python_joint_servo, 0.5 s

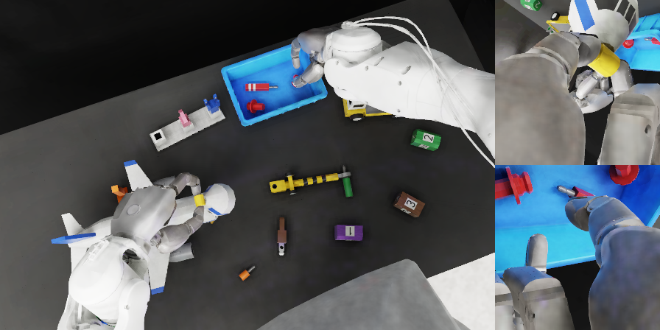R joints 99 -24 -46 58 -40 0 -18, 583 -172 81, -11 29 -95, -89 41 22, 28, tips -42 -81 195, -38 -114 195, -19 -80 96, 0 -82 92, 20 -87 81. L joints 9 -44 73 117 -115 29 -4, 383 103 187, -3 -60 -80, 100 -6 0, 15, tips -39 89 192, -39 112 195, -17 78 100, 1 80 93, 21 83 84. Camera 256 60 998, 19 -7 -98, -35 -94 0
right.servo_j([1.721, -0.411, -0.801, 1.017, -0.691, 0.005, -0.311])
right.gripper.move(0.028)
right.move_thumb(-0.042, -0.081, 0.195)
right.move_index(-0.038, -0.114, 0.195)
right.move_middle(-0.019, -0.080, 0.096)
right.move_ring(0.000, -0.082, 0.092)
right.move_little(0.020, -0.087, 0.081)
left.servo_j([0.161, -0.761, 1.273, 2.037, -2.015, 0.510, -0.065])
left.gripper.move(0.015)
left.move_thumb(-0.039, 0.089, 0.192)
left.move_index(-0.039, 0.112, 0.195)
left.move_middle(-0.017, 0.078, 0.100)
left.move_ring(0.001, 0.080, 0.093)
left.move_little(0.021, 0.083, 0.084)

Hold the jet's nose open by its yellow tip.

right.gripper.move(0.030)
right.move_thumb(-0.041, -0.082, 0.195)
right.move_index(-0.038, -0.114, 0.194)
left.servo_j([0.142, -0.774, 1.294, 2.014, -2.004, 0.484, -0.019])
left.gripper.move(0.010)
left.move_thumb(-0.040, 0.088, 0.193)
